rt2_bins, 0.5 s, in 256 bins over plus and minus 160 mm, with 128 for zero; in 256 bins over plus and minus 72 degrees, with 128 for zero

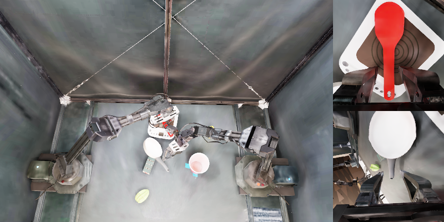R 76 -14 79, -39 60 -70, 41 -57 -71, 46. L 272 0 47, 2 1 -100, 49 -87 0, 39. Camera -208 12 1233, 43 -2 -90, 2 -100 2

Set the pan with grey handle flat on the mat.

0 116 147 107 128 128 128 79 140 138 155 128 128 128 93
